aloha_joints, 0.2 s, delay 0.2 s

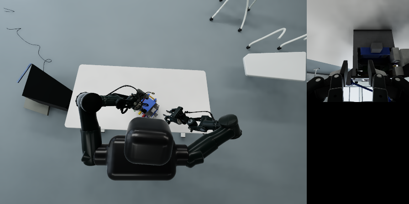R joints 73 -54 -33 116 -106 -7 -14, 300 -148 132, 43 56 -71, -79 61 0, 36. L joints -117 9 28 -96 16 -28 31, 314 46 203, 10 -9 -99, -61 -80 1, 25. Camera 10 -45 1283, 31 0 -95, 2 -100 1
[-2.034, 0.160, 0.489, -1.673, 0.284, -0.495, 0.537, 0.29, 1.279, -0.935, -0.576, 2.023, -1.848, -0.130, -0.241, 0.41]

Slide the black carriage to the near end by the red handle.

[-2.106, 0.062, 0.513, -1.440, 0.163, -0.753, 0.515, 0.25, 1.280, -0.935, -0.576, 2.023, -1.848, -0.130, -0.241, 0.41]
